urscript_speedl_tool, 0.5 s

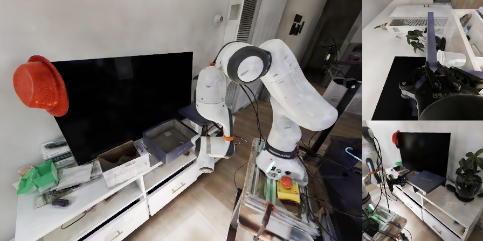R 169 532 793, 10 -9 99, 4 100 8, 29. Camera 742, 1 53 85, 100 -3 0

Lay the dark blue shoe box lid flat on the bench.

speedl(in_tool([0.081, 0.006, 0.084, 0.02, 0.04, 0.00]), a=5)
rq_move(255)
